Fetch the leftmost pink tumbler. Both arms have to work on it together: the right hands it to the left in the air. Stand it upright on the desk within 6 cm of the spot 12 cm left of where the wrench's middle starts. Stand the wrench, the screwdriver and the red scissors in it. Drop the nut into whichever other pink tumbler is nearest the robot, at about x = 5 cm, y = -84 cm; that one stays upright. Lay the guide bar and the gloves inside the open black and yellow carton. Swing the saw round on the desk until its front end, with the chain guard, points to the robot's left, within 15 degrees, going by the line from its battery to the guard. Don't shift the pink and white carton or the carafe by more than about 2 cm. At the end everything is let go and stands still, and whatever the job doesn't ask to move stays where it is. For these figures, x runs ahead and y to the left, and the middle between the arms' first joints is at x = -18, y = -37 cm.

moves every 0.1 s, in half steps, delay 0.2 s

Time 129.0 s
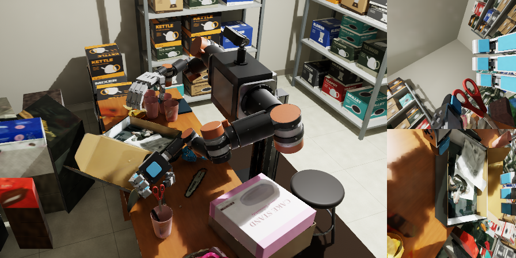C535 R441767702500599484587508549126e490760819 L464764525521454414404508473041e528726534

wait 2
L501522496
L502544494
L505552493
L503550492e497506508
L503550492e496498511
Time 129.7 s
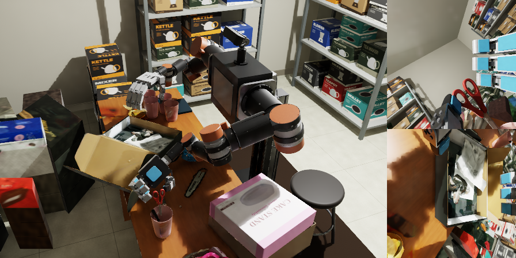C535 R441767702500599484587508549126e490760819 L465771524521454414404508472041e528729535

L500546494
L503550492
L503550492
L501528496e496498511
L502506501e493484508
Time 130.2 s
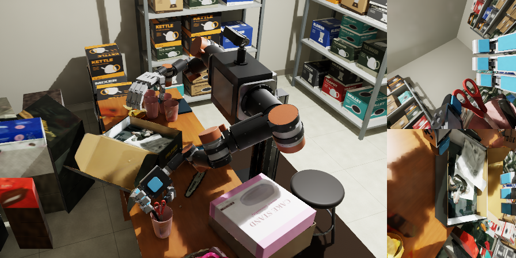C535 R441767702500599484587508549126e490760819 L465785522521454414404508472041e528733537

L497494501
hold
hold
L499504502
L497510503
L497512503
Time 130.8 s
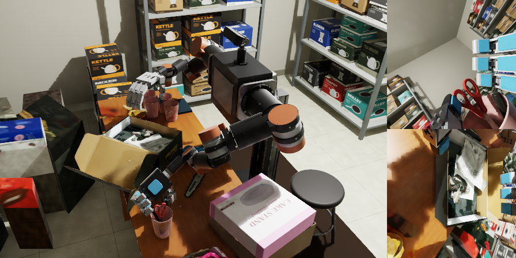C535 R441767702500599484587508549126e490760819 L465787522521454414404508472041e528733538

L496510505e495492515
L497504503e494488511
L497496501
hold
hold
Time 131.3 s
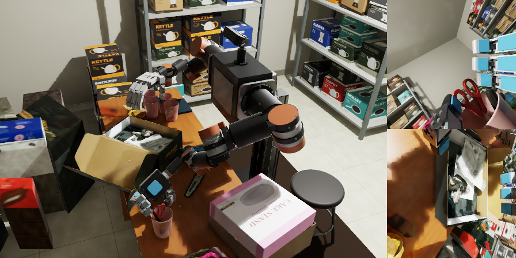C535 R441767702500599484587508549126e490760819 L464789522521454414404508472041e527733541

L500500500500500500519
L500500500500500500519
L500500500500500500506
hold
hold
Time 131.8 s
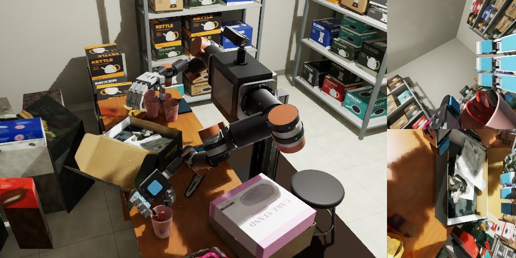C535 R441767702500599484587508549126e490760819 L464789522521454414404508472053e527733541

hold
L500500500500500500516
L500498500500500500516
L500496500500500500507
L500494500
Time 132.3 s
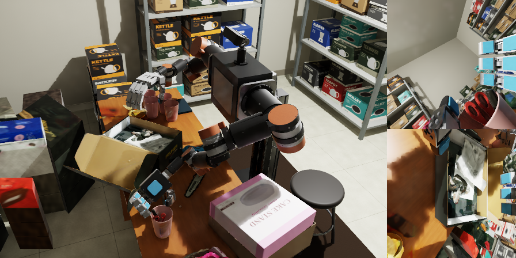C535 R441767702500599484587508549126e490760819 L464789523521454414404508472065e527733541

L500484500
L501474498
L500466500e494466493
L498460499e494464493
L498474499
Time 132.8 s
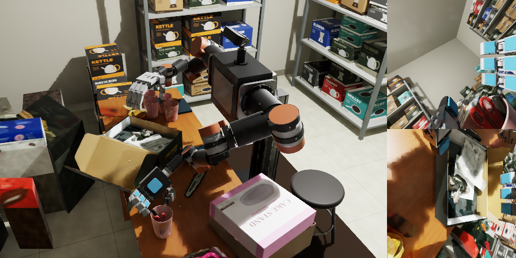C535 R441767702500599484587508549126e490760819 L465785522521454414404508472068e527730540

L500496500
hold
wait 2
L500492513515506499500
L497484526530512498500
L497492526539516499500
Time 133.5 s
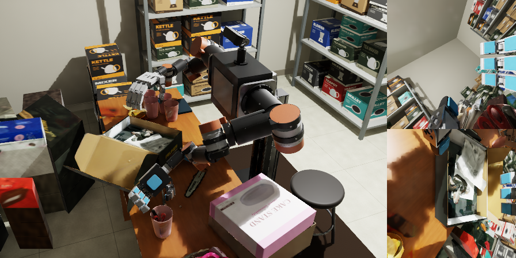C535 R441767702500599484587508549126e490760819 L465781523520456412404509474068e527726537

L503510522546516498500
L501512520546516498500
L501512522545514499500
L501512522543514499500
L501512522543516499500e549516437
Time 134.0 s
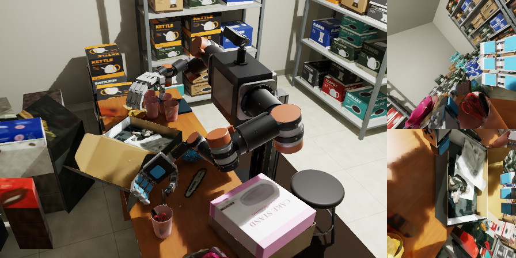C535 R441767702500599484587508549126e490760819 L464782531504494400402518495069e535724518

L501512520545516499495e554522439
L504514518545514499495
L501510520545512499500
L501508520547510500500
L501506520545508504500e552526464
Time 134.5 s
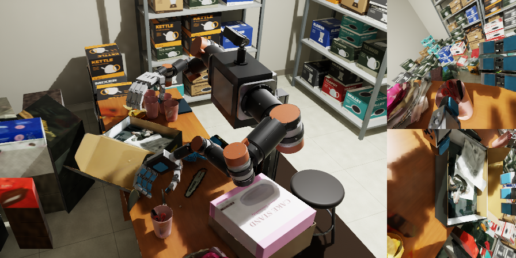C535 R441767702500599484587508549126e490760819 L464785539488537408403515519064e548726502

L501506520545506504500e550530469
L503506520548504503500
L500500517547502505500
L500498517547496506495
L501494515544492508495e533510484
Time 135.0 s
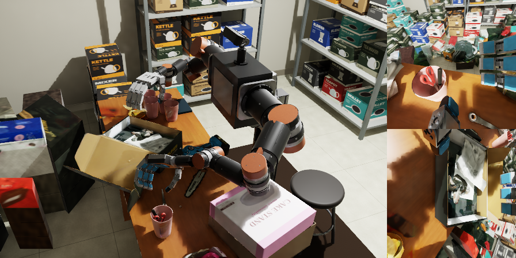C535 R441767702500599484587508549126e490760819 L464786546479574435405500530064e561729493

L502496518544492508500
L502496518547486506500
L503500510527492501500
L504506501507498498500
hold
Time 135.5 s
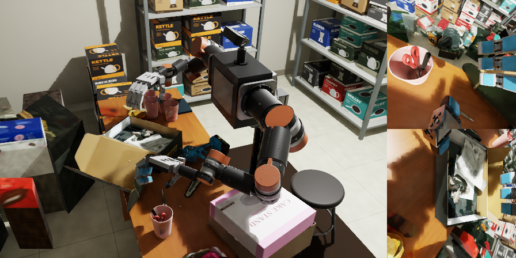C535 R441767702500599484587508549126e490760819 L464785551477592468404482520059e570736490

hold
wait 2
L501516509513486498495
L503534520529472498495
L507560515510466489500
L509578510495460479500
